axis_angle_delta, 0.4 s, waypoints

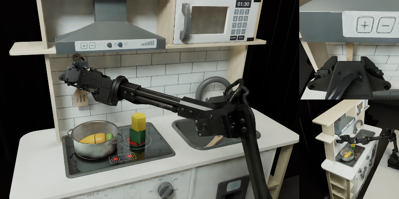R 445 236 251, 97 -6 -25, -6 -100 1, 45. Camera -185 330 451, 83 -39 -39, -41 -91 3

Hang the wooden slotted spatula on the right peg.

position: 3.9 -0.3 -1.1; rotation: 0.80 0.37 -0.47 1.2; gripper: 4.5
